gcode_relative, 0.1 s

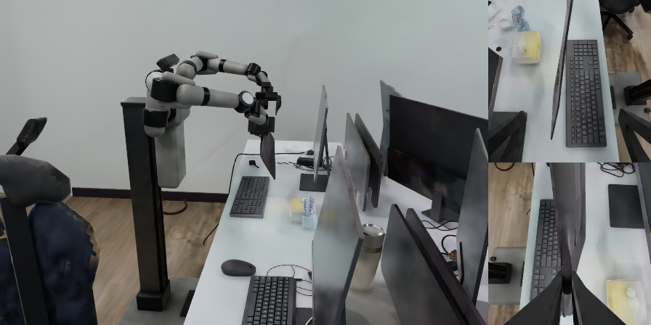R 389 -69 328, 0 71 -71, 100 0 0, 9. L 387 175 362, 1 -70 -71, -100 1 -1, 89. Camera 496 -1749 822, -10 93 -34, 99 11 0

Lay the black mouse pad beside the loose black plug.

T1 G91 G1 X-0.5 Y0.3 Z-0.1 A0.0 B0.0 C0.0 S0.0
T2 G91 G1 X0.0 Y0.0 Z0.0 A0.0 B0.0 C0.0 S90.0
